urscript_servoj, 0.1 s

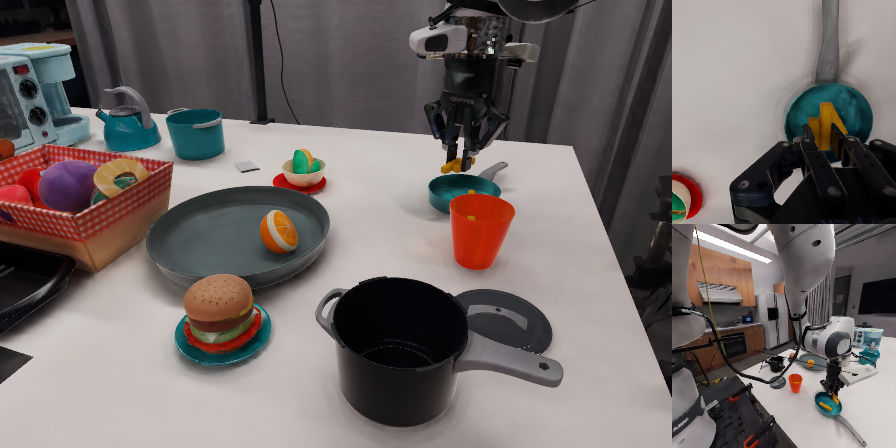R joints -43 28 19 -131 -22 157 -75, 486 -190 66, 0 -1 -100, -94 34 0, 24. Camera 387 499 339, 37 -78 -50, -91 -41 -2
servoj([-0.7444, 0.4929, 0.3346, -2.2866, -0.3813, 2.7333, -1.3122])
rq_move(186)

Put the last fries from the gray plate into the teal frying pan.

servoj([-0.7422, 0.5058, 0.3340, -2.2746, -0.3810, 2.7322, -1.3126])
rq_move(255)
